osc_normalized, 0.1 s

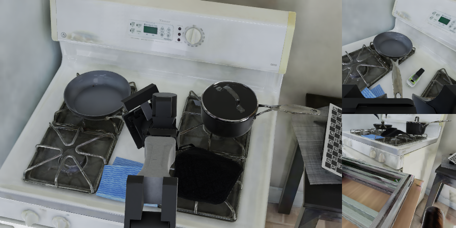R 493 140 146, 66 56 -50, 70 -70 15, 55. Camera -349 -123 1141, 67 15 -73, 22 -98 0

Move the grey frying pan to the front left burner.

[0.043, 0.032, -0.013, 0.020, 0.027, 0.009, -0.51]
